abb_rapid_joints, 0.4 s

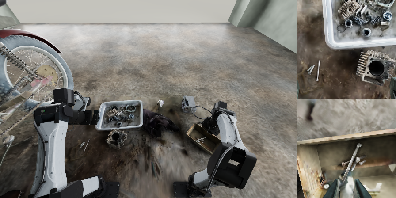R joints -24 92 75 -62 1 27, 293 -390 127, 16 -9 -98, -78 -63 -7, 18. L joints 13 77 98 -83 6 12, 279 301 300, 47 1 -88, 1 -100 -1, 98. Camera -46 -13 825, 66 0 -75, 0 -100 0
T_ROB_R: MoveAbsJ [-24.4,91.5,74.6,-62.3,1.2,26.7], vmax, fine, tool0;
T_ROB_R: g_MoveTo 17.9;
T_ROB_L: MoveAbsJ [13.5,77.4,97.9,-83.0,5.8,11.5], vmax, fine, tool0;
T_ROB_L: g_MoveTo 98.2;

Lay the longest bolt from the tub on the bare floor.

T_ROB_R: MoveAbsJ [-26.6,96.7,70.3,-56.1,0.6,40.5], vmax, fine, tool0;
T_ROB_R: g_MoveTo 18.0;
